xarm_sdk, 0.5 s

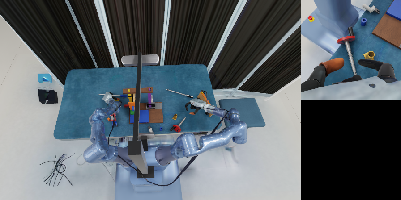R 314 -330 180, -38 55 -75, 84 55 -3, 25, tips 3 102 110, -8 124 134, -13 79 74, -29 85 66, -47 88 59. L 562 261 19, 40 -61 -69, 69 69 -21, 92, tips 2 79 133, 12 163 133, 23 76 91, 36 82 75, 55 87 71. Camera -157 -29 1265, 47 -2 -88, -5 -100 -1
right.set_servo_cartesian([314.0, -330.2, 179.6, -178.0, -41.8, 122.0])
right.set_gripper_position(207)
right.move_thumb(3.0, 101.7, 109.6)
right.move_index(-8.3, 123.9, 134.1)
right.move_middle(-12.8, 78.6, 73.8)
right.move_ring(-28.9, 84.6, 65.9)
right.move_little(-46.6, 87.6, 58.9)
left.set_servo_cartesian([562.4, 261.4, 19.2, -162.9, 44.0, 147.3])
left.set_gripper_position(747)
left.move_thumb(1.8, 79.3, 133.1)
left.move_index(11.6, 162.7, 133.4)
left.move_middle(22.8, 75.7, 91.4)
left.move_ring(36.4, 81.6, 75.5)
left.move_little(54.8, 87.4, 71.4)

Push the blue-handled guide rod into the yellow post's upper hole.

right.set_servo_cartesian([314.0, -330.4, 179.5, -178.0, -41.8, 122.0])
right.set_gripper_position(253)
right.move_thumb(3.0, 101.9, 109.3)
right.move_index(-8.3, 123.4, 134.0)
right.move_ring(-28.9, 84.6, 65.8)
right.move_little(-46.6, 87.6, 58.8)
left.set_servo_cartesian([564.1, 263.5, 53.8, -163.1, 44.0, 147.1])
left.set_gripper_position(802)
left.move_thumb(1.7, 80.0, 132.8)
